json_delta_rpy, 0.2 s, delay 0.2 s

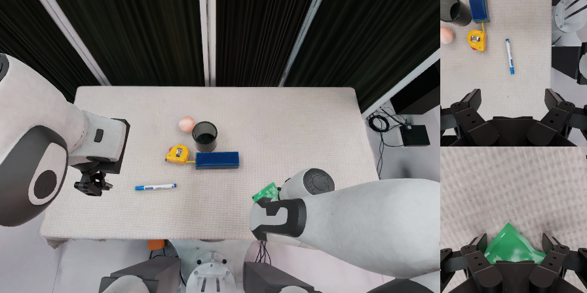R 320 -219 11, 0 -1 -100, -96 29 0, 75. L 332 242 323, 1 -1 -100, -100 1 -1, 85. Camera 198 1 840, 36 0 -93, 6 -100 2

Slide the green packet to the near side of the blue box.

{"right": {"position": {"x": 1.6, "y": 19.1, "z": -1.2}, "rotation": {"roll": 0.0, "pitch": -0.1, "yaw": -1.9}}}
